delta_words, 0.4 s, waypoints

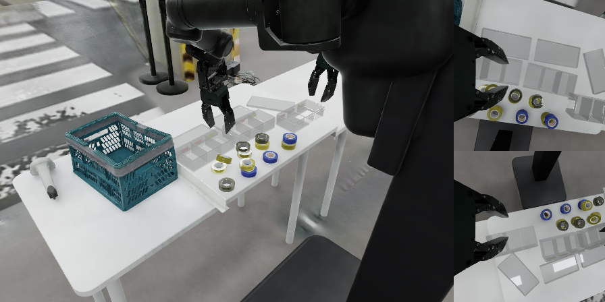R 358 577 1181, -18 98 -10, -49 0 87, 59. L -25 617 1013, 11 98 14, 81 -1 -58, 65. Camera 709, 0 58 82, 100 0 0

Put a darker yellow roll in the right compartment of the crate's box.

R right 0 tipaway 0 open 1 L right 13 down 12 near 43 ccw 25 tipleft 11 open 1
